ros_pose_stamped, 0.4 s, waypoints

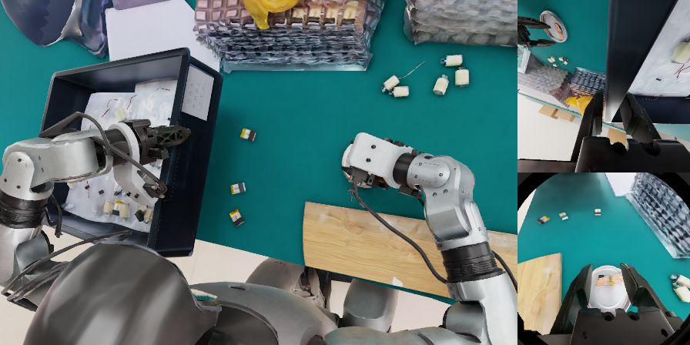R 260 -92 60, 26 79 -55, 95 -30 0, 40. L 262 156 219, 39 -27 -88, 7 96 -27, 20. Camera 150 -172 703, 11 36 -93, 9 -93 -35
right_pose: {position: {x: 0.2601, y: -0.0915, z: 0.0596}, orientation: {x: -0.711, y: -0.520, z: -0.383, w: 0.279}}
right_gripper: {position: 0.0403}
left_pose: {position: {x: 0.2624, y: 0.1563, z: 0.2190}, orientation: {x: 0.008, y: 0.969, z: -0.140, w: 0.205}}
left_gripper: {position: 0.0200}

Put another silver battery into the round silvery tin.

right_pose: {position: {x: 0.2399, y: 0.0305, z: 0.0321}, orientation: {x: -0.643, y: -0.572, z: -0.359, w: 0.361}}
left_pose: {position: {x: 0.2626, y: 0.1566, z: 0.2191}, orientation: {x: 0.008, y: 0.969, z: -0.140, w: 0.205}}
left_gripper: {position: 0.0000}
